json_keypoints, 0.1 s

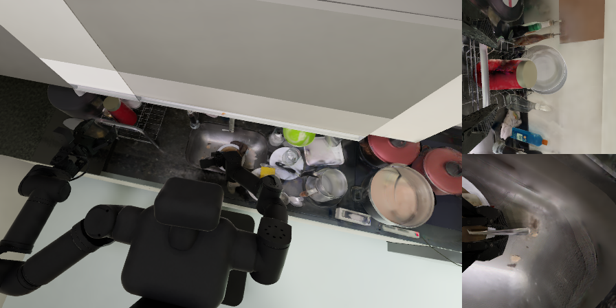R 419 79 23, 24 41 -88, 85 34 39, 11. L 365 490 481, 94 -7 -34, -8 -100 0, 95. Camera 60 -113 1340, 29 6 -95, 20 -98 0
{"right": {"points": [390.0, 30.2, 128.1, 405.8, 74.2, 16.5, 432.1, 84.7, 28.6]}, "left": {"points": [252.6, 498.8, 522.3, 360.5, 433.0, 480.9, 369.4, 547.2, 481.1]}}

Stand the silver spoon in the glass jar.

{"right": {"points": [387.9, 30.4, 140.1, 408.1, 76.2, 30.6, 425.2, 83.1, 38.4]}, "left": {"points": [245.4, 492.5, 509.8, 352.2, 425.0, 469.4, 364.9, 537.1, 473.5]}}
